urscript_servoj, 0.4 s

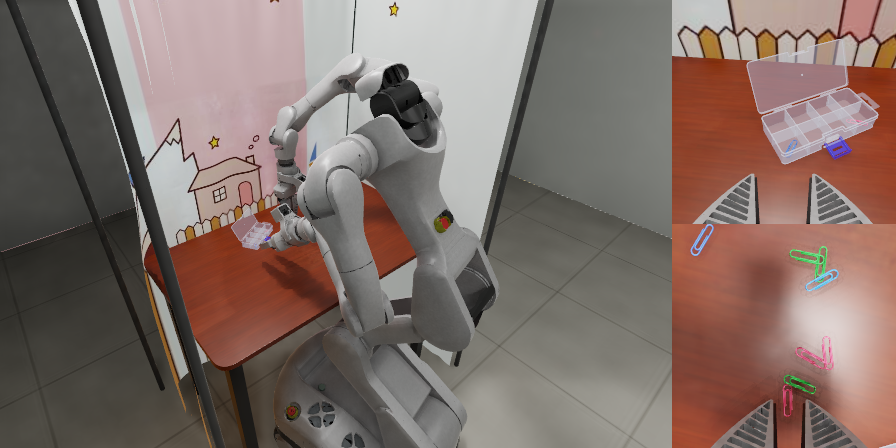R joints 54 -29 -138 -85 -15 36 40, 490 -165 33, -1 0 -100, -3 100 0, 19. L joints 81 7 33 -142 -10 57 35, 420 27 68, 78 -10 -62, -12 -99 0, 37. Base. Camera -452 791 923, 50 -66 -56, -80 -60 0
servoj([0.9477, -0.5123, -2.4097, -1.4844, -0.2552, 0.6323, 0.7032]) # right
rq_move(215) # right
servoj([1.4110, 0.1140, 0.5699, -2.4843, -0.1760, 0.9878, 0.6046]) # left
rq_move(176) # left
set_base([0.000, 0.000, 0.0000])

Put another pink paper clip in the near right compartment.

servoj([0.9372, -0.5160, -2.4124, -1.4807, -0.2577, 0.6153, 0.6946]) # right
rq_move(216) # right
rq_move(174) # left
set_base([0.000, 0.000, -0.0002])
